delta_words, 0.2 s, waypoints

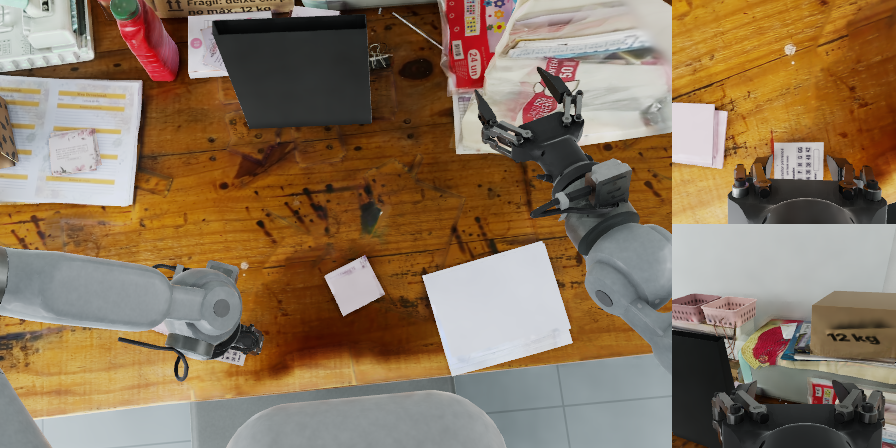R 219 993 436, -34 37 87, 93 0 36, 87. L -162 1303 144, 0 100 0, 97 0 -22, 63. Camera 1314, 0 97 25, 100 0 0

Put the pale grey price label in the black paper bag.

R tipaway 0 open 1 L left 1 down 2 away 1 tipaway 0 close 1
